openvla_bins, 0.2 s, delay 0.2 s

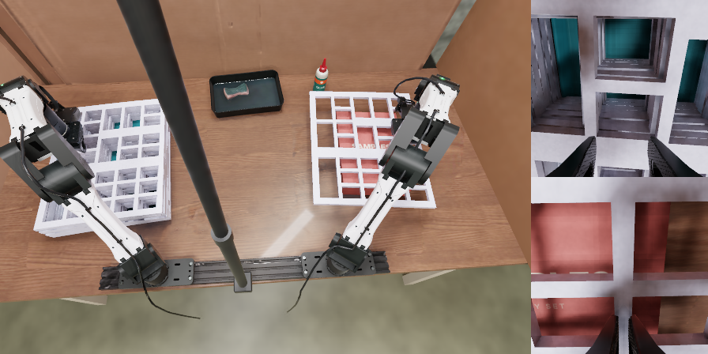R 422 -105 934, 3 42 91, 100 2 -4, 9. L -557 -81 875, -3 42 91, 99 -13 10, 35. Camera 873, -1 -47 -88

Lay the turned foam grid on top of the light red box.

133 128 128 128 128 128 0 124 129 128 128 128 127 94
